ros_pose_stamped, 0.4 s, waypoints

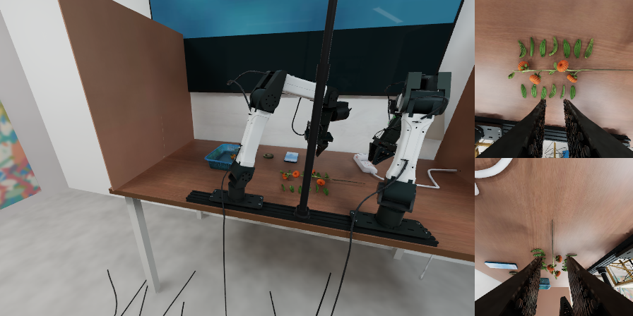R 303 -284 131, -6 33 -94, -99 -11 3, 34. L 239 -29 161, 20 5 -98, 11 -99 -2, 28. Camera -597 77 459, 89 25 -38, 27 -96 0
right_pose: {position: {x: 0.3033, y: -0.2842, z: 0.1307}, orientation: {x: -0.733, y: 0.658, z: 0.136, w: 0.104}}
right_gripper: {position: 0.0343}
left_pose: {position: {x: 0.2394, y: -0.0294, z: 0.1615}, orientation: {x: -0.993, y: -0.055, z: -0.100, w: 0.018}}
left_gripper: {position: 0.0276}

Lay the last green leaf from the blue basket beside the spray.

right_pose: {position: {x: 0.3054, y: -0.2888, z: 0.1397}, orientation: {x: -0.736, y: 0.657, z: 0.120, w: 0.106}}
right_gripper: {position: 0.0353}
left_pose: {position: {x: 0.2368, y: -0.0249, z: 0.1671}, orientation: {x: -0.992, y: -0.059, z: -0.113, w: 0.013}}
left_gripper: {position: 0.0271}
